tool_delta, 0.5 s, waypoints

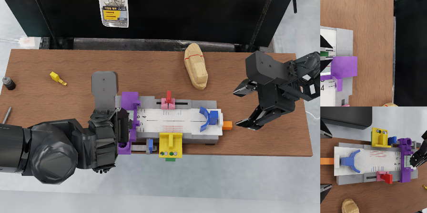R 181 719 331, -58 82 1, 2 -1 100, 71. L -103 766 338, 2 77 64, 100 -1 -2, 8. Camera 936, 0 91 42, 100 0 0

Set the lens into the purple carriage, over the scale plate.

R500500500500500500499 L500516500500500500492
